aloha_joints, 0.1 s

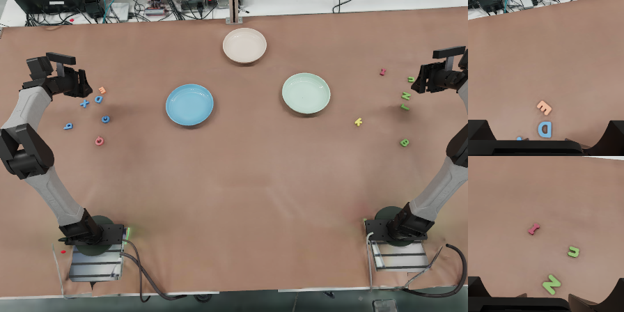R joints -22 125 105 -30 -22 -25, 521 -690 107, 70 12 -71, 18 -98 1, 55. L joints 13 123 102 -27 19 21, 542 612 109, 70 -17 -70, -25 -97 -2, 47. Camera -106 6 1023, 36 2 -93, -1 -100 -3
[0.232, 2.150, 1.789, -0.463, 0.328, 0.361, 0.64, -0.389, 2.182, 1.828, -0.519, -0.389, -0.436, 0.75]

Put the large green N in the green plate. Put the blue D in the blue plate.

[0.238, 2.191, 1.766, -0.428, 0.349, 0.376, 0.58, -0.398, 2.251, 1.808, -0.448, -0.421, -0.469, 0.76]
